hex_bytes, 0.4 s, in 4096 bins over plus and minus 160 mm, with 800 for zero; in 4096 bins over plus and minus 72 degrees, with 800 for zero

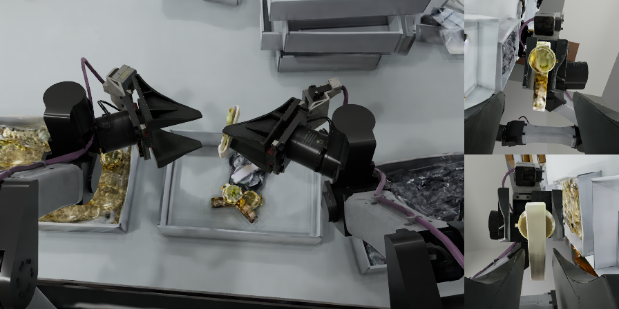R 3 700 357, -83 15 53, 8 98 -15, 29. L -63 703 369, 92 11 37, 4 -98 18, 73. Camera 861, 0 91 42, 100 0 0

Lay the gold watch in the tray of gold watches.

7E27DF80382F7BF808B8A80580A80F7F87FF8152A6
